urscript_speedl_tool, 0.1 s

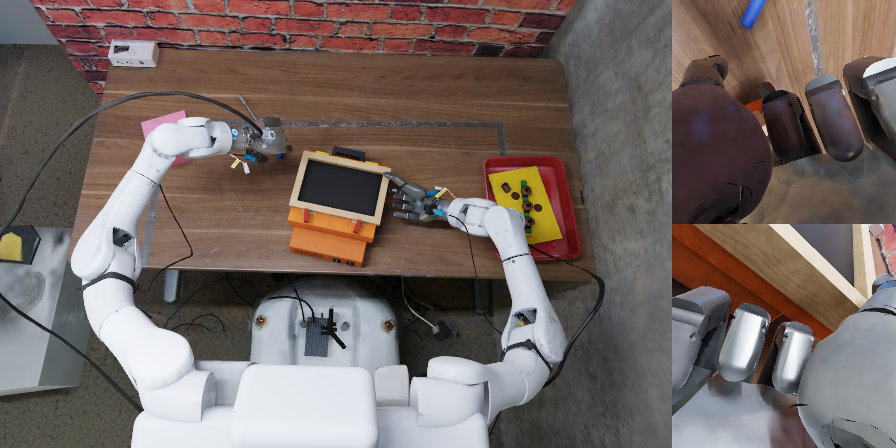R 146 1211 519, -92 1 40, 0 -100 1, 86, tips -32 -109 250, -32 -212 250, -3 -137 150, 18 -140 143, 34 -152 127. L -160 1166 594, -13 95 29, 85 -4 52, 35, tips -47 144 238, -46 187 238, -19 146 142, 0 150 132, 19 159 122. Camera 1306, 1 95 32, 100 -1 0

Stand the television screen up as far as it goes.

speedl(in_tool([-0.006, -0.002, 0.006, 0.03, -0.01, -0.01]), a=5) # right
rq_move(75) # right
set_thumb([0.024, -0.059, 0.006]) # right
set_index([0.033, 0.074, 0.011]) # right
set_middle([0.000, 0.000, 0.000]) # right
set_ring([0.000, 0.000, 0.000]) # right
set_little([0.000, 0.000, 0.000]) # right
speedl(in_tool([0.064, 0.037, 0.126, 0.07, 0.24, -0.03]), a=5) # left
rq_move(164) # left
set_thumb([0.000, 0.000, 0.000]) # left
set_index([0.000, 0.000, 0.000]) # left
set_middle([0.000, 0.000, 0.000]) # left
set_ring([0.000, 0.000, 0.000]) # left
set_little([0.000, 0.000, 0.000]) # left
